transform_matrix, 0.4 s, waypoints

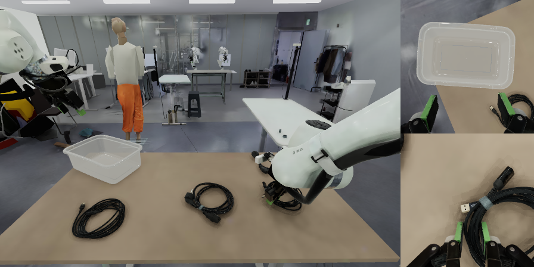R 430 -304 26, 22 13 -97, 51 -86 0, 24. L 589 459 309, 38 -14 -91, -34 -94 0, 83. Camera -92 -30 535, 91 0 -41, 0 -100 0
right matrix: 0.832 0.508 0.224 0.430 0.490 -0.861 0.132 -0.304 0.260 0.000 -0.966 0.026; gripper: 0.024
left matrix: 0.861 -0.338 0.381 0.589 -0.308 -0.941 -0.138 0.459 0.406 0.002 -0.914 0.309; gripper: 0.083

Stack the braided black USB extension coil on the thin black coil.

right matrix: 0.832 0.507 0.224 0.431 0.489 -0.862 0.132 -0.304 0.260 -0.001 -0.966 0.085; gripper: 0.000
left matrix: 0.860 -0.339 0.382 0.589 -0.309 -0.941 -0.139 0.459 0.406 0.001 -0.914 0.309
